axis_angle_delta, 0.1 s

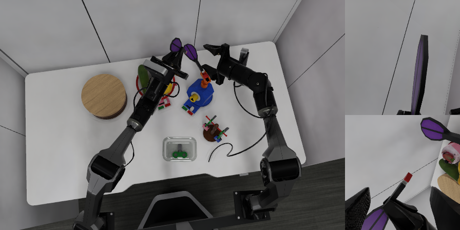R 510 -175 343, 71 58 -40, -55 10 -83, 69. L 539 -83 362, 76 -60 25, -65 -74 18, 10. Camera 65 2 1257, 27 -3 -96, -13 -99 0

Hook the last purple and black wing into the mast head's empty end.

right position: -1.1 -4.2 -0.9; rotation: -0.81 -0.46 0.37 34.6; gripper: 7.0
left position: -3.5 -4.4 -1.2; rotation: 0.85 -0.49 -0.21 19.5; gripper: 0.0
